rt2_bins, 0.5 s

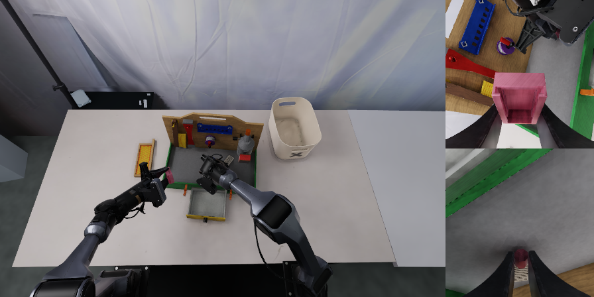R 400 -22 71, 40 -18 -90, 60 79 11, 12. L 324 174 191, 70 -57 -43, -61 -18 -77, 34. Camera -7 -1 988, 48 -3 -88, -2 -100 2

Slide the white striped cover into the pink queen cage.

0 93 141 167 167 115 127 255 140 105 125 154 100 86 255
